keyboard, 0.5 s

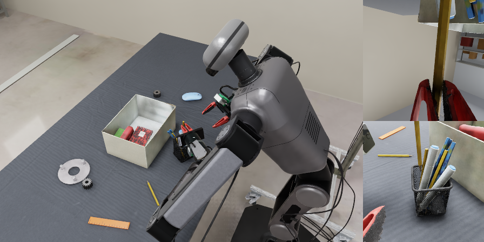R 129 953 1013, -83 37 -42, -46 0 89, 89. L 12 910 918, -33 22 92, -93 9 -35, 7. Camera 1127, 0 69 72, 100 0 0

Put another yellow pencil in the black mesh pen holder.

L> d6 f63 w3 x7
